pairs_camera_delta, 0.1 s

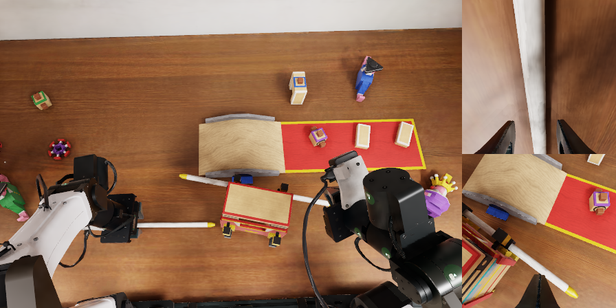R 179 72 606, -28 -27 92, 91 -39 16, 0. L -216 165 764, 25 36 90, 2 -93 36, 30. Camera 793, 0 -36 -93

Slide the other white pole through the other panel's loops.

R: position x=+0 y=+0 z=+0 rotation rx=-0.1 ry=+0.0 rz=+0.0 | L: position x=-3 y=+1 z=+3 rotation rx=-0.5 ry=-1.3 rz=-0.6 grip=+1
